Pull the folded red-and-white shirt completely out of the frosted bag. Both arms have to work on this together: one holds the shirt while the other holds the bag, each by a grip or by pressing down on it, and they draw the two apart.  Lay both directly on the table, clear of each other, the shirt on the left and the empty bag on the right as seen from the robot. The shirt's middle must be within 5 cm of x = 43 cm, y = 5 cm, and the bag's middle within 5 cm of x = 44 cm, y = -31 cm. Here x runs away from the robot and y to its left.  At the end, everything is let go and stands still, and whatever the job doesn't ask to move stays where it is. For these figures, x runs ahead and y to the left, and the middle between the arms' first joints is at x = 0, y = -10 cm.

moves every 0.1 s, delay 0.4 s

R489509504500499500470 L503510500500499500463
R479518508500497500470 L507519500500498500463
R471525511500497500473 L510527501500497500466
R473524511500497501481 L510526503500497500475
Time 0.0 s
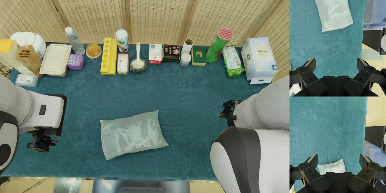C569 R560640271502600502496502400085e555557151 L434638274501600502498502400085e432557154

R474522511500497501490 L509524503500497500483
R483515507 L506516502500498500492
R482517507499498500500 L507517501500498500500
R479518508500497500500 L508519501500497500500
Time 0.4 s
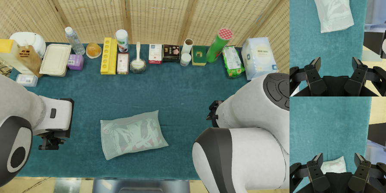C569 R550648274502600502500502400056e555554156 L437647273500600502502502400056e432556155

R471525511500497500500 L510526502499497500500
R481518508 L507518502
R484516507500498501500 L506516503500498499500
R480518508500497501500 L508519501500497500500
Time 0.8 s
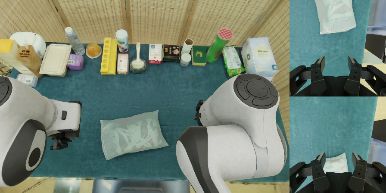C569 R544654276501600502503502400055e555552163 L439653274500600502505502400049e433555158

R472526509499496501500 L510527501500497500500
R482519508 L508519502
R484516508500499500500 L506515502500498499500
R481519507500498500500 L507519501500497500500
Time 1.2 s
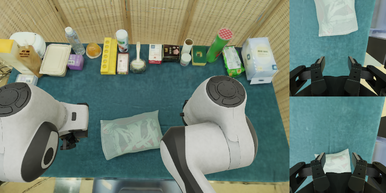C569 R535662280501600502507502400055e555550171 L442661274500600501508501400049e433553163

R473529508500496500500 L510527501500497500500
R483520507 L508519502
R487517506500498500500 L507515502500498500500
R485518504 L507516502500497500500
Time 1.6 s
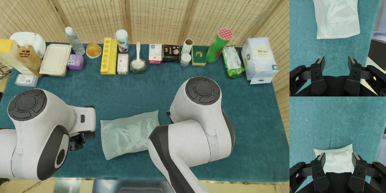C569 R527670282501600501511501401055e553549182 L444669274500600501511500401049e434551169

R481525505500498500500 L508522501
R485521506500498500500 L506518501500498500500
R493510505 L504509501
R494508503500499500500 L504507501
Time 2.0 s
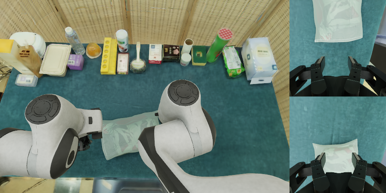C569 R519680284500600500515500401055e551549194 L448678274500600500515500401049e435550177

R494510501 L503508501500499500500
R494511501500499500500 L503509501
R495509502 L502507501
R496506502500499500500 L502506501500499500500
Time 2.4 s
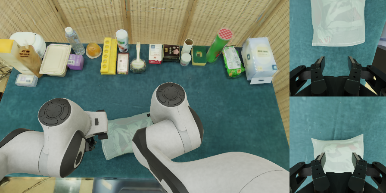C569 R515686286500600500517500401055e549550202 L449683274500600500517500401049e435549183

R496507501 L502506500
R496507501 L502506501
R496507502500499500500 L502505501500499500500
R497504501 L501503501
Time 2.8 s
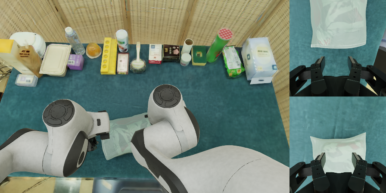C569 R513690286500600500518500402055e548551205 L450686275500600500518500402049e436549186

R498502501
hold
hold
R497511499501499500500 L512504502501499497500
